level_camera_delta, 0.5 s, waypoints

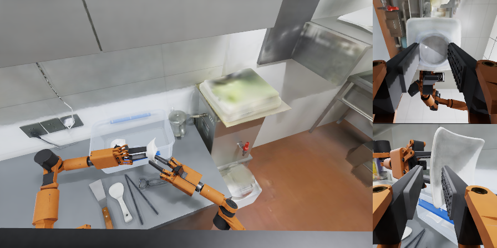R -127 603 374, -87 -17 47, 48 0 88, 22. L -172 596 407, 98 0 20, 0 -100 0, 34. Base. Camera 846, 0 73 69, 100 0 0

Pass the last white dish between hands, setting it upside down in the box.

R510497489501499501505 L500500500500500500466 B500500500
